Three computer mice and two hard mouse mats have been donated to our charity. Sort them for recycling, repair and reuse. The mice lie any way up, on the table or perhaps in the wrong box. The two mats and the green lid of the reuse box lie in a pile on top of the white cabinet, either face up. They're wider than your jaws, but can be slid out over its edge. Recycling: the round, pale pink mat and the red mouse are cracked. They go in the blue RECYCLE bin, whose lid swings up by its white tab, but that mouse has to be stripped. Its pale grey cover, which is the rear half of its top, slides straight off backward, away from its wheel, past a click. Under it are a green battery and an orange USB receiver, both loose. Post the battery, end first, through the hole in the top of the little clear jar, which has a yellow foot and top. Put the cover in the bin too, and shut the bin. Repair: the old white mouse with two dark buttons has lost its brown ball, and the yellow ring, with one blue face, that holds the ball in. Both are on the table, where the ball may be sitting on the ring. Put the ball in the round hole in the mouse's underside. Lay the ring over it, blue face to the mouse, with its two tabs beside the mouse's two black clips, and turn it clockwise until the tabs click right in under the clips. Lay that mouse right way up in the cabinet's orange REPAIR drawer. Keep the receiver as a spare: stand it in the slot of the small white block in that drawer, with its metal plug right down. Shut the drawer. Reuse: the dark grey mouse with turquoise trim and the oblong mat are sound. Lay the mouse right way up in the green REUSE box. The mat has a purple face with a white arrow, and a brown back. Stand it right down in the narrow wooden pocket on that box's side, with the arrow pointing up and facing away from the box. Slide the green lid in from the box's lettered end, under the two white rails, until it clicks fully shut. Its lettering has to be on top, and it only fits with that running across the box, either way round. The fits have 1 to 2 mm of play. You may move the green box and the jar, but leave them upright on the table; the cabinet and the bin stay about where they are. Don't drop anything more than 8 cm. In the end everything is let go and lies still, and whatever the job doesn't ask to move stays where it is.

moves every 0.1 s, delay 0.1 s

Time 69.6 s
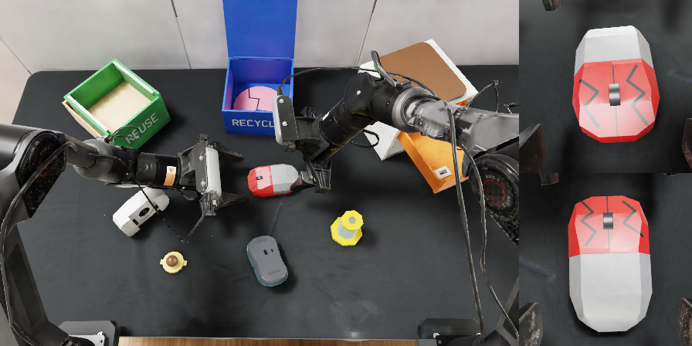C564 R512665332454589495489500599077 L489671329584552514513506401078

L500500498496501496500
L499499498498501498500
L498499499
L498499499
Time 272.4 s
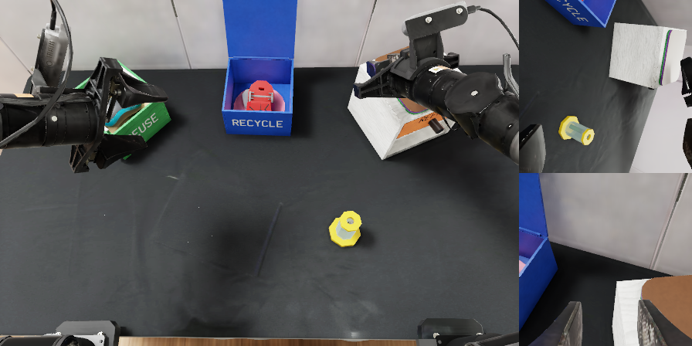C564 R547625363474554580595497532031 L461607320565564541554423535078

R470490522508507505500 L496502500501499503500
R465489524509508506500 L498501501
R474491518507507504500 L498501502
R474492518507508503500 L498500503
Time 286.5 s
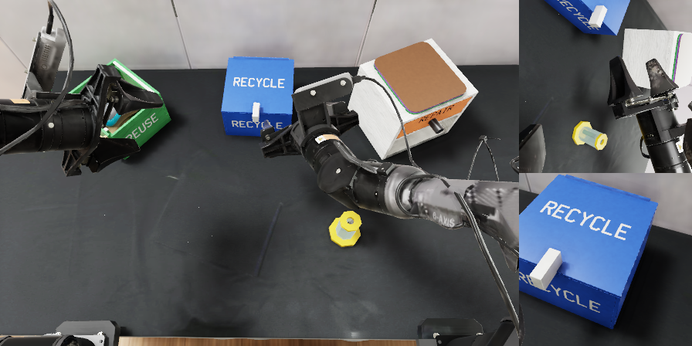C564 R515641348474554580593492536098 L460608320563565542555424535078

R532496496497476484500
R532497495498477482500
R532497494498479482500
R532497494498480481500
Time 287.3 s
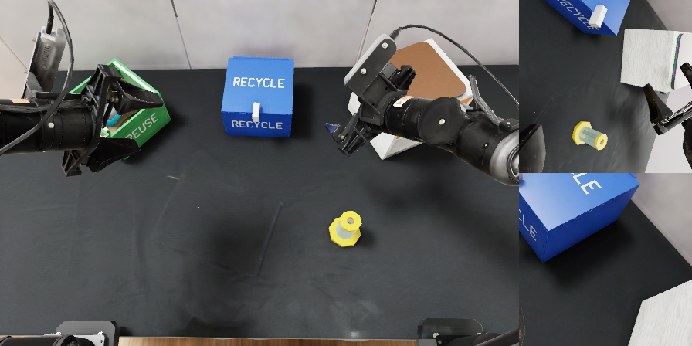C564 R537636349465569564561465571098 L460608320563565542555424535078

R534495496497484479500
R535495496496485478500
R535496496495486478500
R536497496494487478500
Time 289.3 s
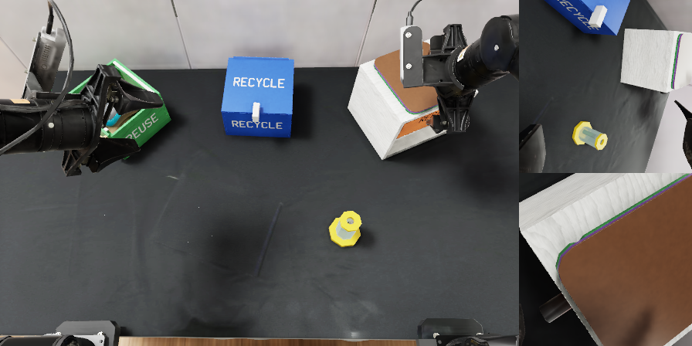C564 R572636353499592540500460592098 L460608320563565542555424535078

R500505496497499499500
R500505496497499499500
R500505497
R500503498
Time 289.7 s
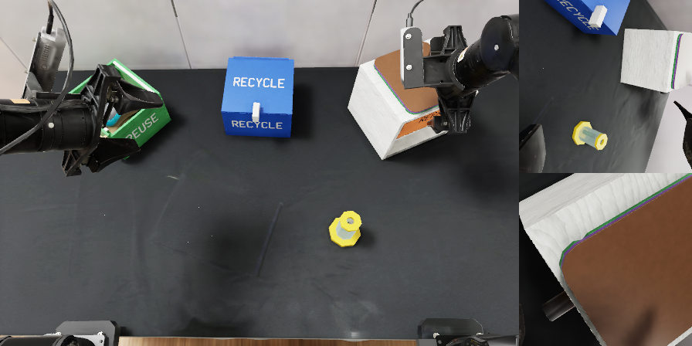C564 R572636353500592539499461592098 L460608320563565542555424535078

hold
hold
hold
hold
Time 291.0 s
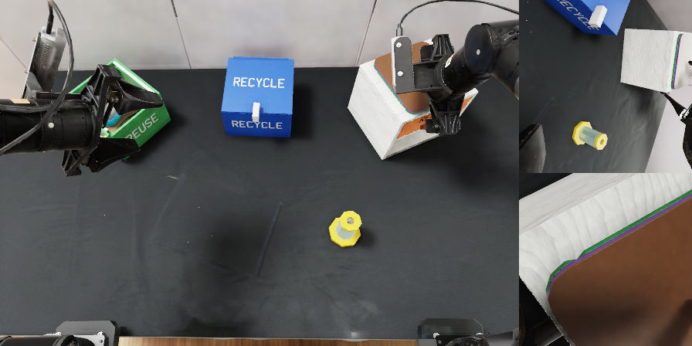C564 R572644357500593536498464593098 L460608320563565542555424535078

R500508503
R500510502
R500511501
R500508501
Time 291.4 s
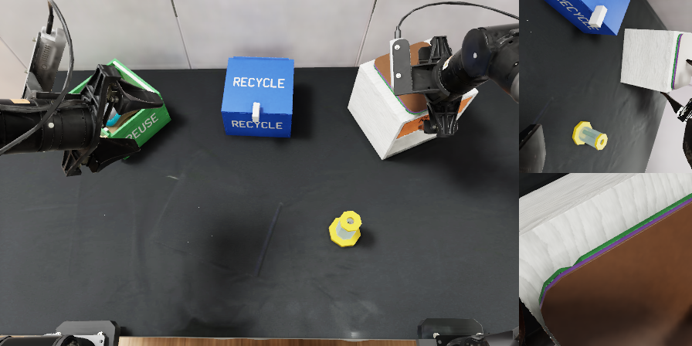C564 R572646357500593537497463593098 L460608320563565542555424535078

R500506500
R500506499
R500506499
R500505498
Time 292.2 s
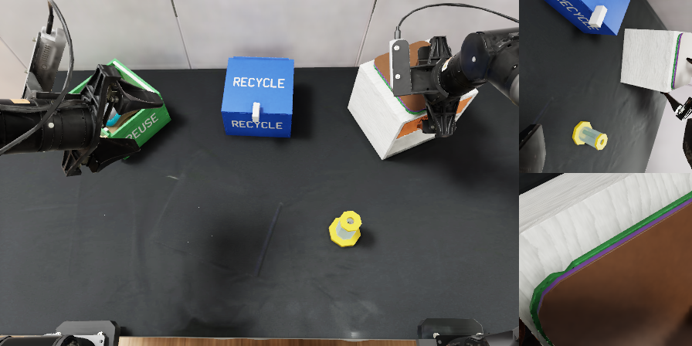C564 R572646358499592540497460592098 L460608320563565542555424535078

R500504497
R500504498
R500503498
R500503497
R500503497
R500503498
R500503498
R501503498
R500503498
R500503498
R500502498
R500502498
R500502499
R500502499
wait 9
R500503499
R500505499
R500505499
R500505499
R500505498
R500505498
R503505493
R505505488
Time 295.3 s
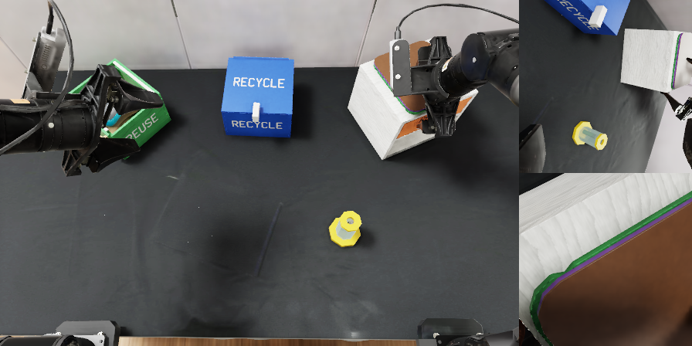C564 R572647358499592540498460591098 L460608320563565542555424535078

R506505485
R506505486
R507504485496501499500
R507503483496502499500
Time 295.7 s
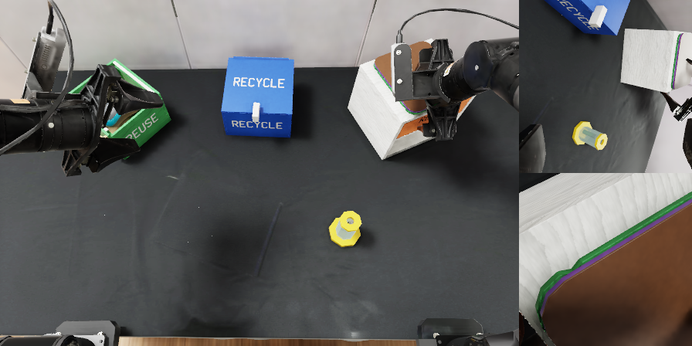C564 R572647358499590543497457590099 L460608320563565542555424535078

R508503481496502499500
R508502481496502500500
R508502482496501500500
R506503484495501500500
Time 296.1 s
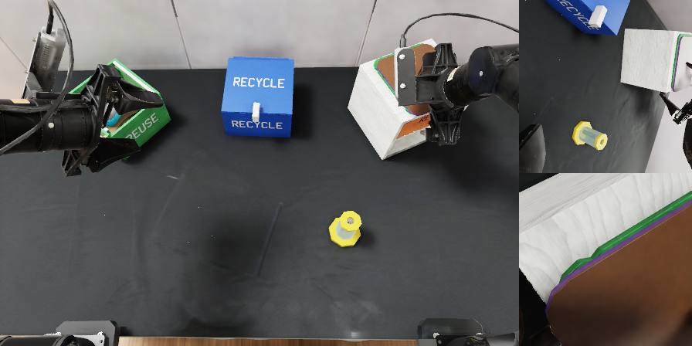C564 R573647355499590543497457590099 L460608320563565542555424535078

R505503486495501500500
R504503488495501499500
R504503488495501499500
R504503488495501499500
R504504487495502500500
R503503489496502500500
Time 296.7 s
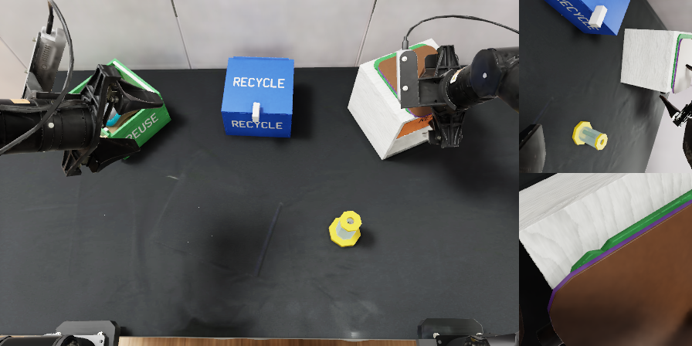C564 R574647354499590543497457590099 L460608320563565542555424535078

R503502492497501500500
R502502493497501500500
R502502494
R501502495
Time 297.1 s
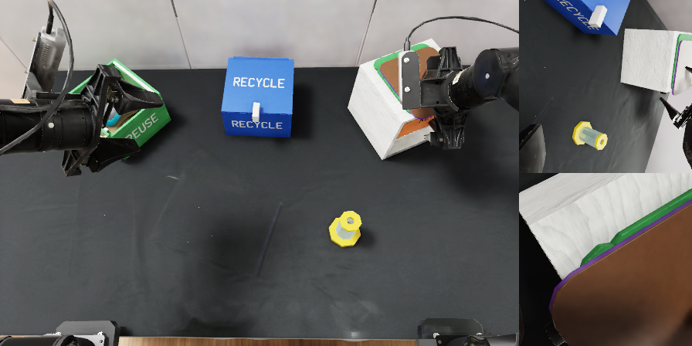C564 R574647353499591542498458591099 L460608320563565542555424535078

R501502496
R501502497
R500502498
R501502498
R501502498
R501502498
R500502498
R500502498
R500502498
R501502498
R501502498
R500498498503500500500
R500495498507500500500
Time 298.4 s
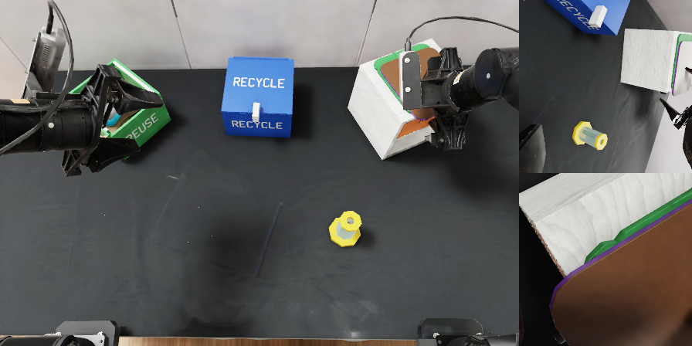C564 R575647353499591541498459591099 L460608320563565542555424535078

R500491499511500500500
R500487503515500500500
R499484506518499499500
R499481509520497498500
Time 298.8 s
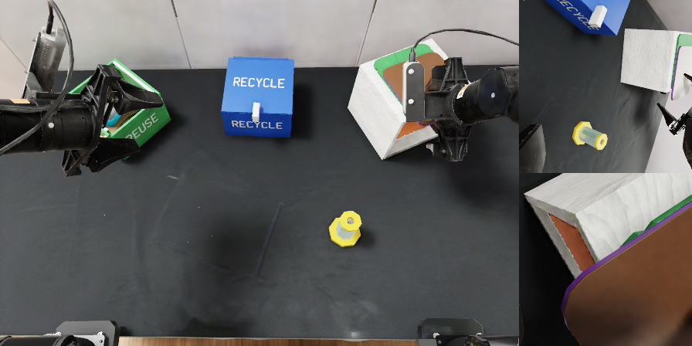C564 R575647348499589547499453589099 L460608320563565542555424535078

R499475513525495497500
R499470516529494496500
R499466517533493496500
R499461520536493497500
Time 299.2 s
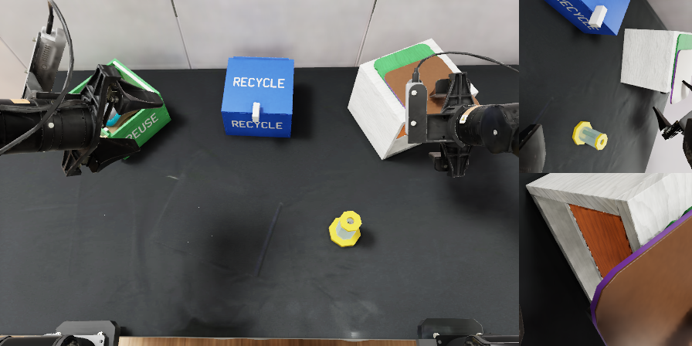C564 R577649345500582558495442582099 L460608320563565542555424535078

R499456522539492499500
R499451524541492501500
R498446526542491503500
R497443525542491505500
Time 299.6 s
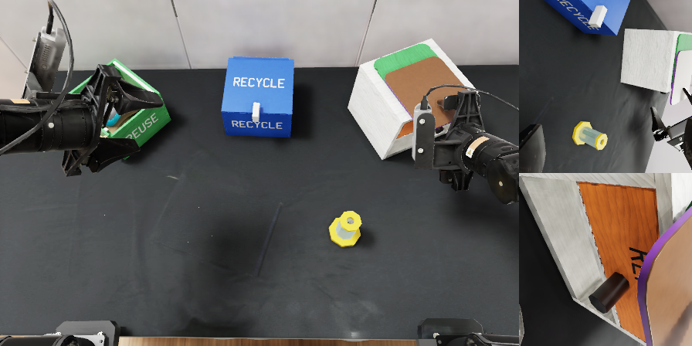C564 R580649343499566575491425566099 L460608320563565542555424535078

R498443524541491507500
R498446522539491508500
R494450523535493507500
R491453524531494504500
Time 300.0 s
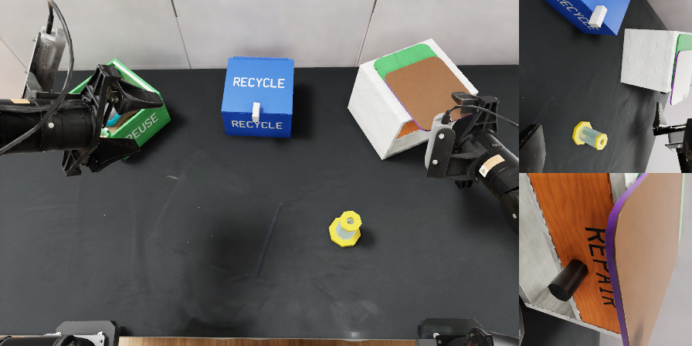C564 R582645345491544590495410543099 L460608320563565542555424535078

R492455525529496502500
R494457523525497500500
R495458519521497499500
R495459516518497499500
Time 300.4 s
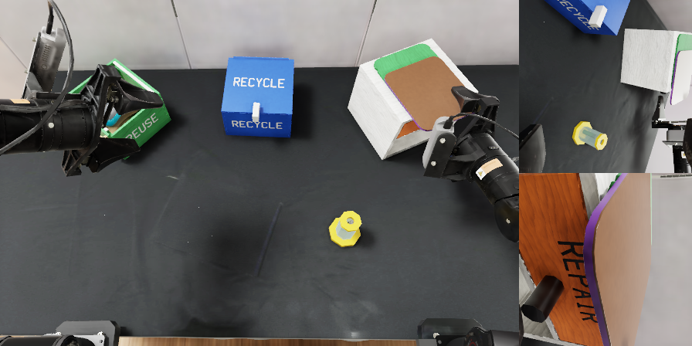C564 R581643348488532594498405532099 L460608320563565542555424535078

R495460515517497499500
R495461515517498499500
R495461514517498499500
R497464513515498499500
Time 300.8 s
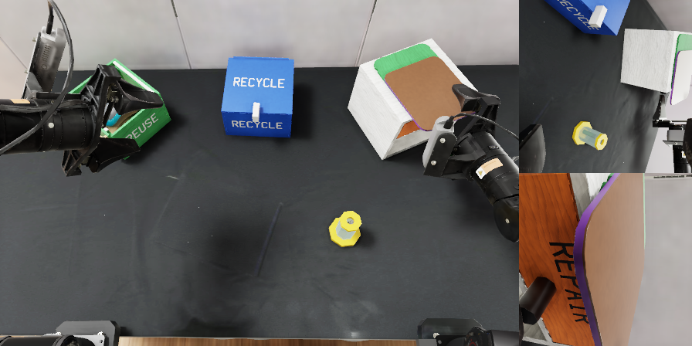C564 R581641348488528595497404528099 L460608320563565542555424535078

R497470511512498500500
R497472510511498500500
R497476508510498500500
R497487502505499500500
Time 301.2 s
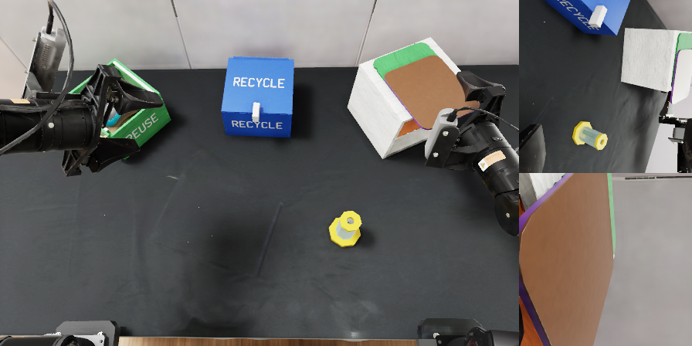C564 R581635352487519597497402519099 L460608320563565542555424535078

R498502497
R499507496
R501508496497500500500
R501508497497500500500
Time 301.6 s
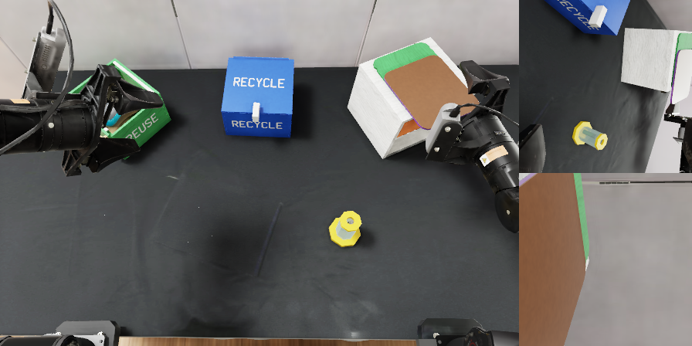C564 R580632352486515598497401514099 L460608320563565542555424535078

R501507497
R500505498
R501504499
R501502500
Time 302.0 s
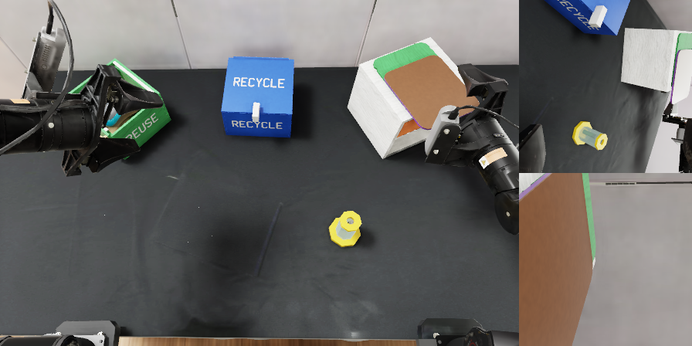C564 R580633352486516598497401516099 L460608320563565542555424535078

hold
hold
R501500500500501501460
R500501500500501501460
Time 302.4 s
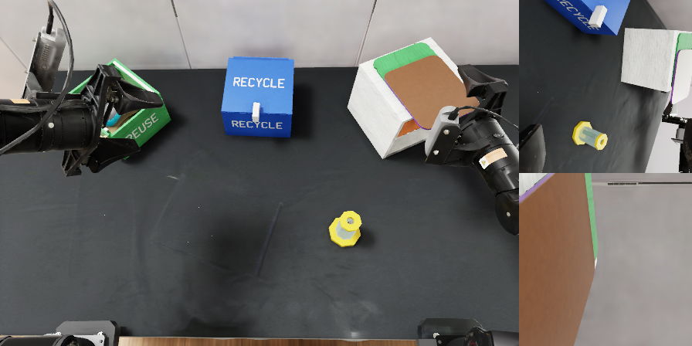C564 R580634351486517598497401516091 L460608320563565542555424535078

R500501500500500500460
R500500500500500500460
R500499501500500500460
R500499501500500500466
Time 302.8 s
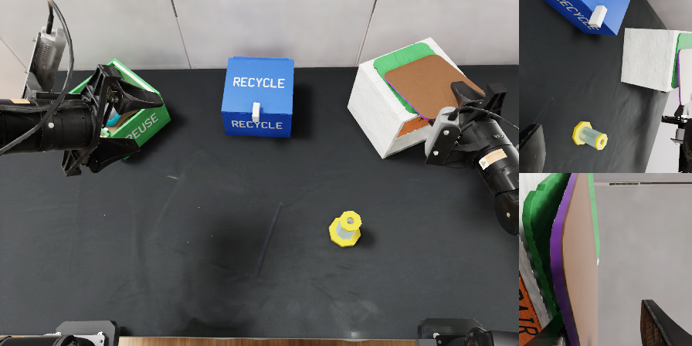C564 R580634351486517597497402517019 L460608320563565542555424535078

R500499501501500500482
R500498501
R500498501
R499497501
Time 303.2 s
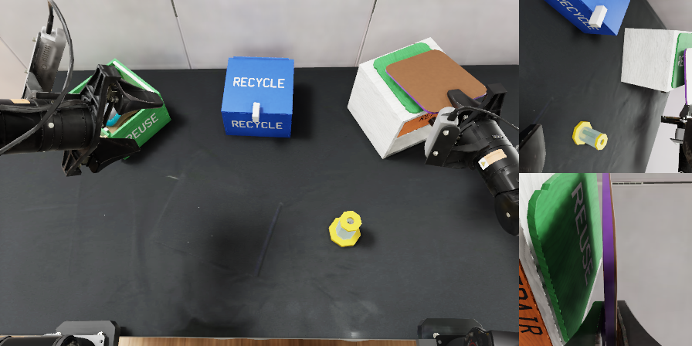C564 R580634351486518597497402518004 L460608320563565542555424535078

R499497501
R500497501
R501497501
hold
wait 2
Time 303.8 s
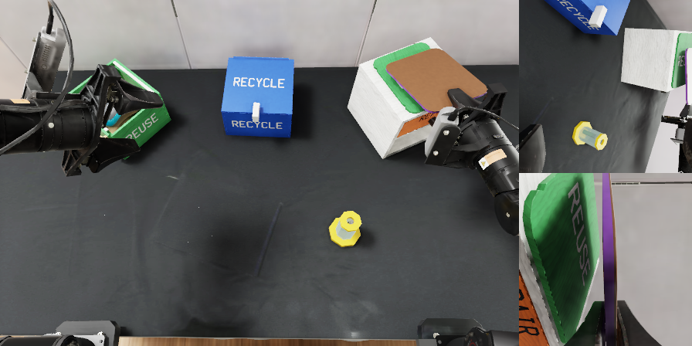C564 R580634351486517598497401517004 L460608320563565542555424535078

R499486500500500501496
R498472500
R485468497498495505496
R471472495496490509496
R471483494496489508496
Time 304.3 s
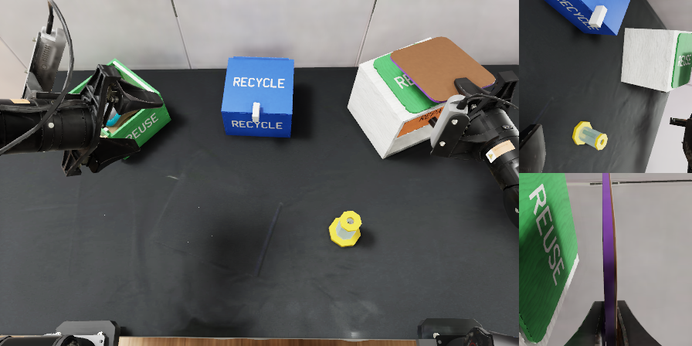C564 R579626351484516597500401516004 L460608320563565542555424535078

R467491493494488509496
R462494492493487510496
R470495493494490509496
R468497492494489509496
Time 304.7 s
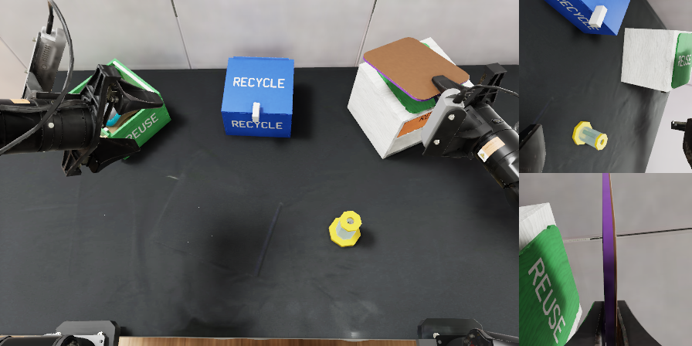C564 R567623349469519593508403522004 L460608320563565542555424535078

R464498491493487510496
R471498493494490508496
R469498492493489509496
R465499491492487510496
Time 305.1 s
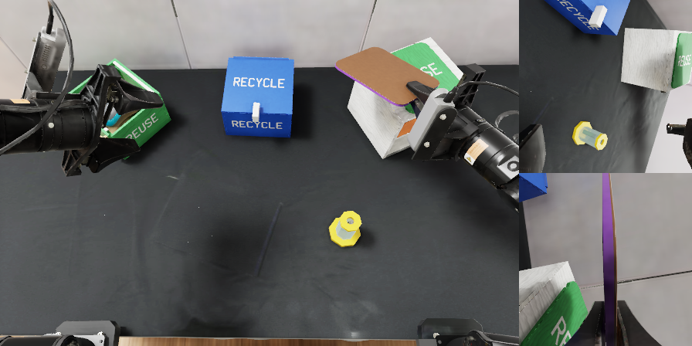C564 R556623346454521586515406531004 L460608320563565542555424535078

R473498493494490508496
R469500492492489508496
R465502491490488510496
R459504489487486511496
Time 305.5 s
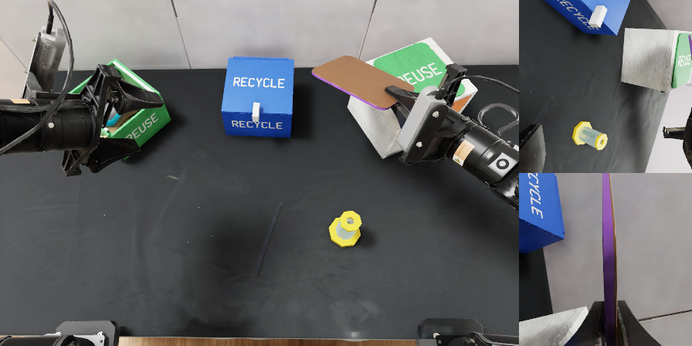C564 R547623344443523579520410540004 L460608320563565542555424535078

R457505487486485512496
R457505486485485511496
R458505486485485511496
R459504485484486510496
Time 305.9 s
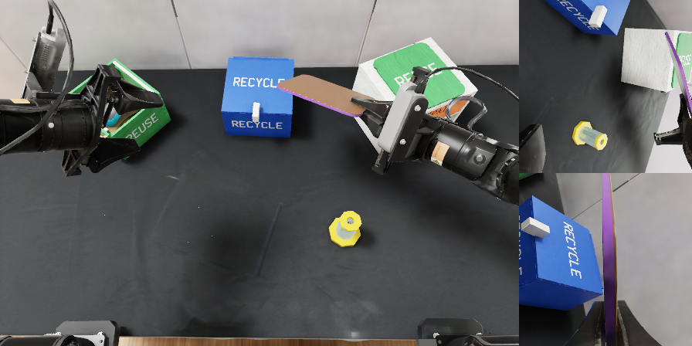C564 R534624340428525565523420556004 L460608320563565542555424535078

R459505485483486510496
R473503490488491506496
R476503491489492505496
R477503491489492505496
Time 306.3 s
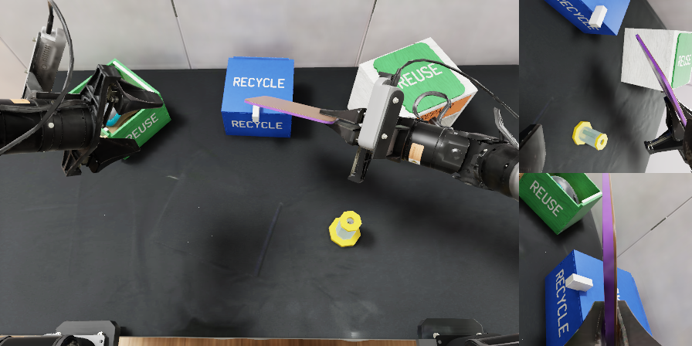C564 R522625335418527550522433571004 L460608320563565542555424535078

R476503491489492505496
R483502493492495503496
R486502495493496502496
R488502496494496502496
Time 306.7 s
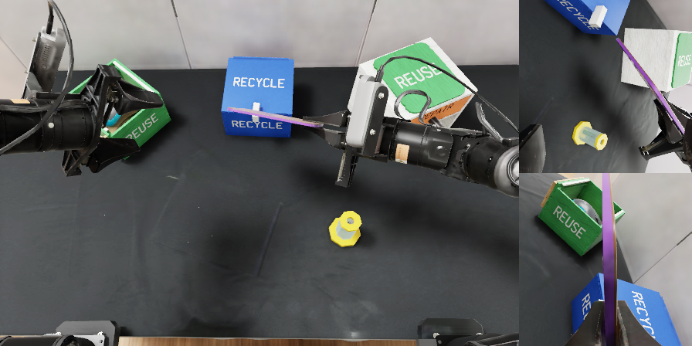C564 R515626333413527541519442579004 L460608320563565542555424535078

R488502496494496502496
R489501495494496501496
R490501496495497501496
R490501496495497501496
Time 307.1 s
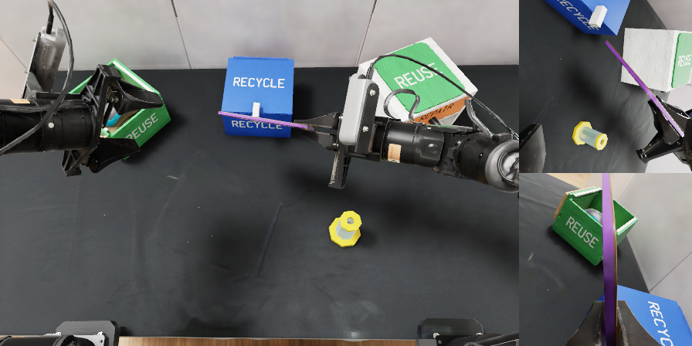C564 R512627331411528536517448583004 L460608320563565542555424535078

R490501496496497501496
R491501497496498501496
R494501498497498500496
R497501499
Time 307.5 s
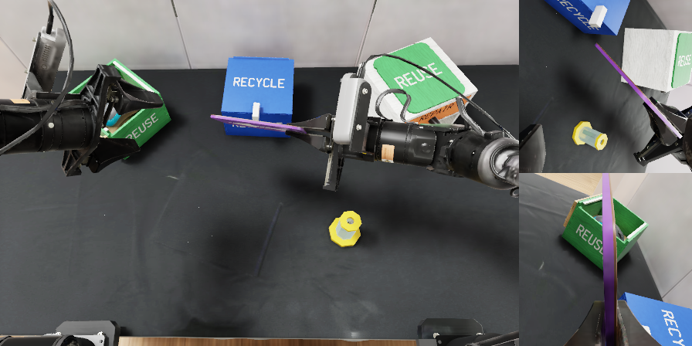C564 R509627330410528532516452586004 L460608320563565542555424535078

hold
hold
hold
hold
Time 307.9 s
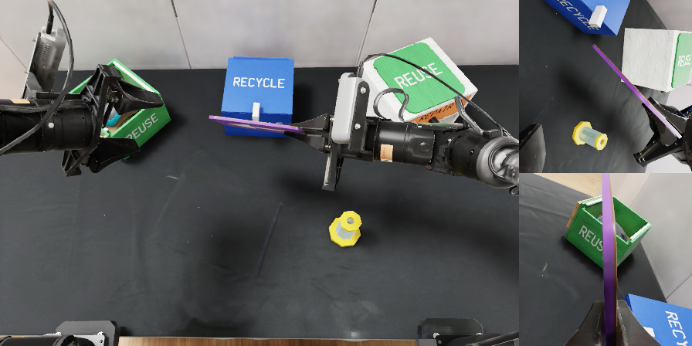C564 R509627330409528532515452586004 L460608320563565542555424535078

hold
hold
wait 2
L504503503495499496491
L507505505490497493491
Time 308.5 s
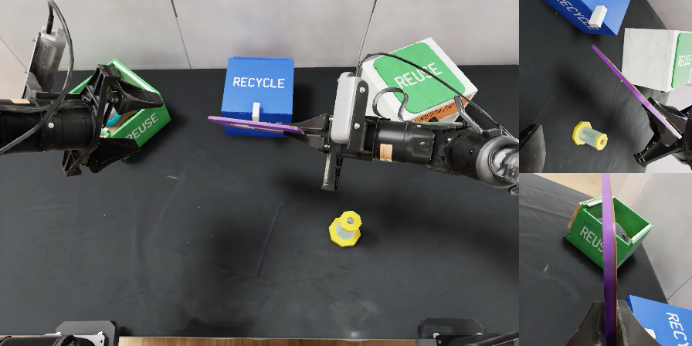C564 R509627330409528531515452587004 L460608320563565542555424535076

L511508508485495490482
L514508509481494488482
L516509509480494487482
L517509509479494487482
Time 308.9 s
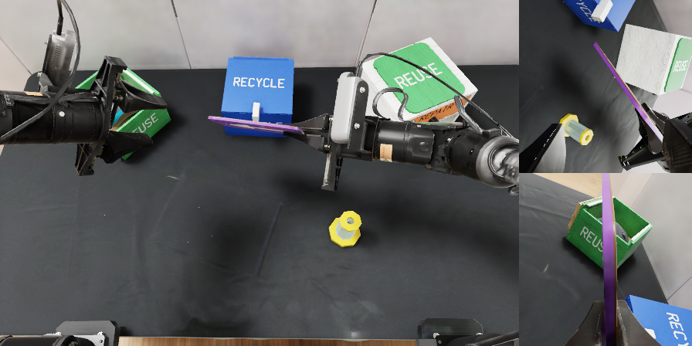C564 R509627330409528531515452587004 L462611323566565537545426550052

L518509509479494487482
L519509510479494487484
L520510510479494487491
L519510509479494488500
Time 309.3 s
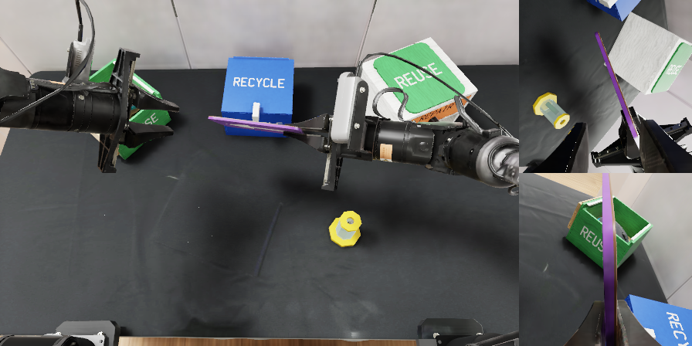C564 R509627330409528531515452587004 L467615327572563528531434568027

L515506506485496491500
L513505505488497493500
L512504504491498495500
L512505504492499495500
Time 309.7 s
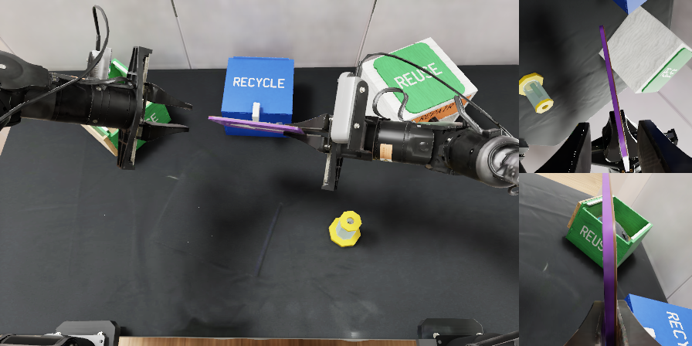C564 R509627330409528531515452587004 L471618330576561523521443580026

L511504503493499496500
L510504504494499496500
L509503504494498496500
L509504504494498496500
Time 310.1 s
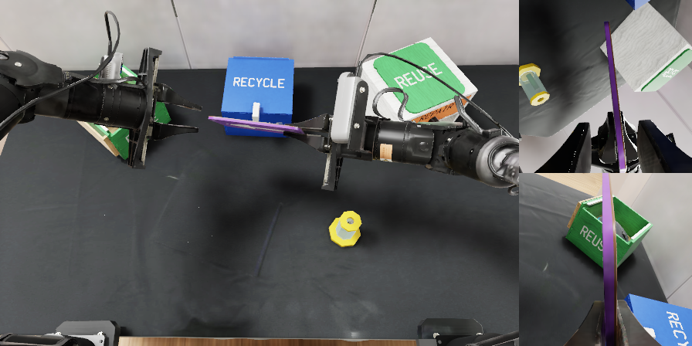C564 R509627330409528531515452587004 L475620330578560519518449584026

L508503504495498497500
L505501505497499498500
L503500504
L502499503
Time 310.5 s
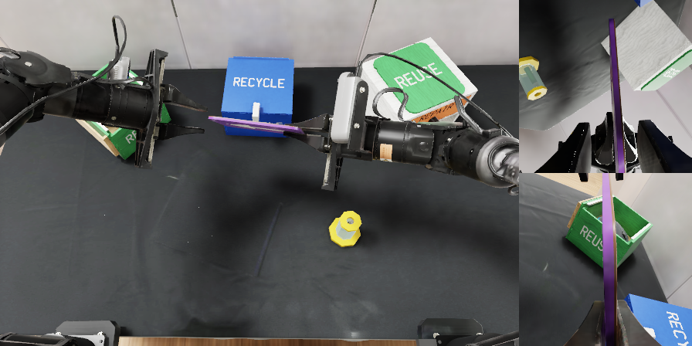C564 R509627330409528531515452587004 L476621331579559518517452586026

L502499503
L502499503
L502499502
L501500501
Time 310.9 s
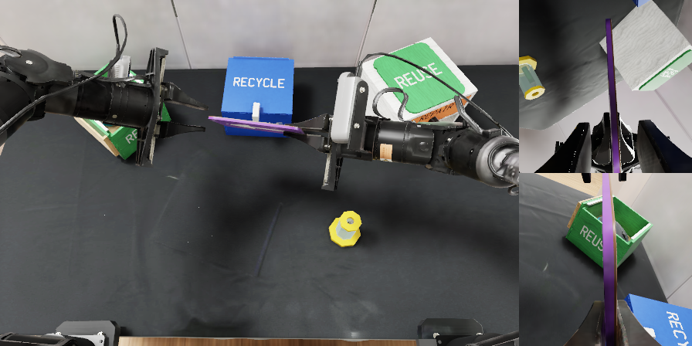C564 R509627330409528531515452587004 L476621331579559518516452586026

hold
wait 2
L507507503
L513512504500500499500
L514513505
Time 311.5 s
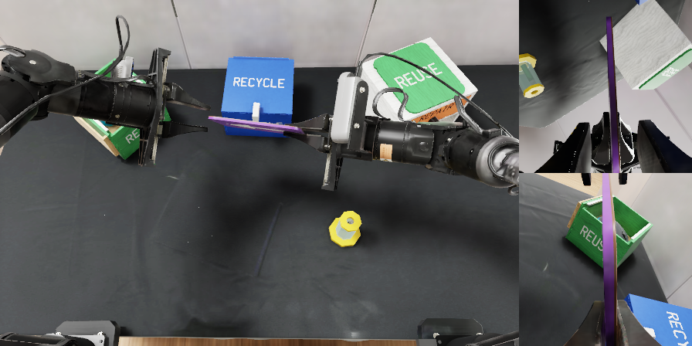C564 R509627330409528531515452587004 L478622331580558517516453587026

L512513504
L510512502
L509511500
L507509499
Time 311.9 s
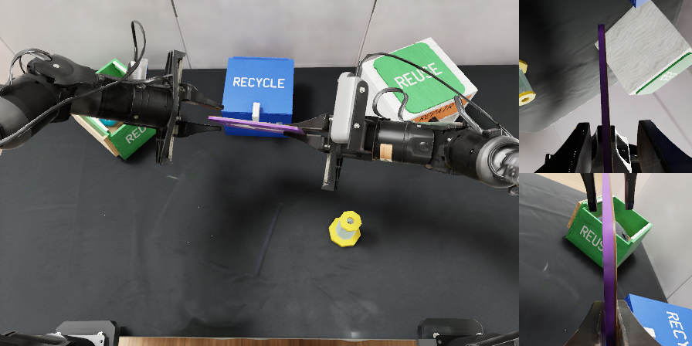C564 R509627330409528531515452587004 L482625334580557518515452586026

L506508499
L506508499
L506509499
L506509499
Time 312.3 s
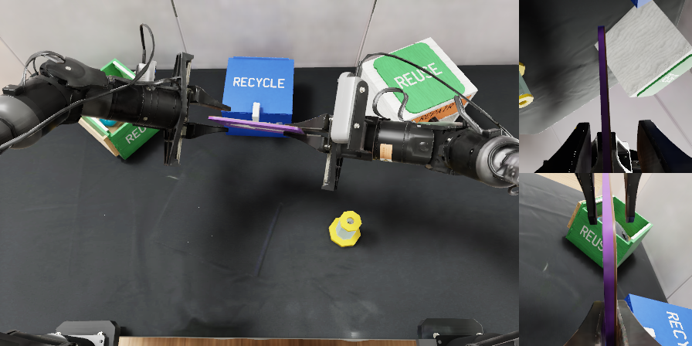C564 R509627330409528531515452587004 L485627334580557518515452586026

L504507499
L502505498
L500504498
L499504498
